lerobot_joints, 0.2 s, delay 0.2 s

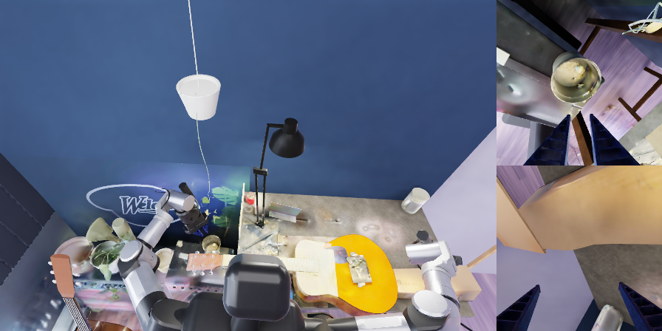R joints 47 -111 -31 -73 -77 48 102, 324 -785 152, 16 -64 -75, 30 76 -58, 90. L joints -63 54 -38 -70 85 90 30, 458 218 21, 2 -27 -96, 58 -78 23, 24. Camera -128 0 1157, 68 2 -73, 5 -100 3
{"right_j1.pos": 47.2, "right_j2.pos": -110.9, "right_j3.pos": -30.7, "right_j4.pos": -72.7, "right_j5.pos": -76.9, "right_j6.pos": 47.7, "right_j7.pos": 102.3, "right_grip.pos": 87, "left_j1.pos": -62.9, "left_j2.pos": 54.0, "left_j3.pos": -37.8, "left_j4.pos": -69.6, "left_j5.pos": 84.9, "left_j6.pos": 90.0, "left_j7.pos": 29.8, "left_grip.pos": 23}

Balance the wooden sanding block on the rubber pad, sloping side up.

{"right_j1.pos": 59.1, "right_j2.pos": -119.7, "right_j3.pos": -25.1, "right_j4.pos": -66.3, "right_j5.pos": -80.7, "right_j6.pos": 33.2, "right_j7.pos": 111.8, "right_grip.pos": 88, "left_j1.pos": -62.9, "left_j2.pos": 54.0, "left_j3.pos": -37.8, "left_j4.pos": -69.6, "left_j5.pos": 84.9, "left_j6.pos": 90.0, "left_j7.pos": 29.8, "left_grip.pos": 22}
